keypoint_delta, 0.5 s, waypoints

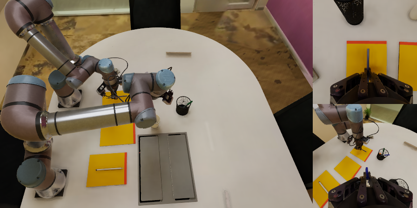R -51 849 603, -28 90 34, 77 0 63, 9. L -274 1088 783, 0 100 1, 13 1 -99, 7. Camera 1142, 0 83 56, 100 0 0

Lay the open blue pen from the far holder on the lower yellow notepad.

R500500500507500506492500494 L500536500499500507501500493
